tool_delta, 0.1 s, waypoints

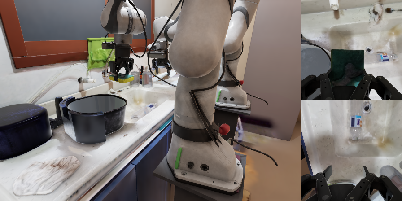R 82 239 1140, 7 99 14, -86 -1 52, 81. L -152 201 861, -11 99 10, 63 -1 78, 70. Camera 384, 0 35 94, 100 1 0

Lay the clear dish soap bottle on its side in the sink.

R458484492502502500501 L504553505501496500459
